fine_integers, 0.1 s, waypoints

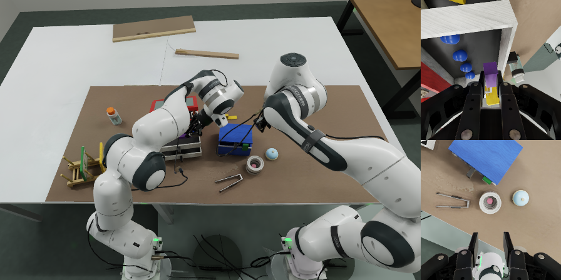R 375 -168 359, 3 1 -100, 51 -86 0, 35. L 454 162 188, -21 66 -72, -98 -13 17, 19. Camera -143 49 1130, 51 0 -86, 0 -100 -1
37455,-16776,35875,-30258,-8248,-435,3511,45354,16191,18769,-19109,17963,9180,1868

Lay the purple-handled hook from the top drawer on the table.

37408,-16795,35916,-30218,-8338,-612,3551,45462,16089,18745,-19158,18052,8904,8
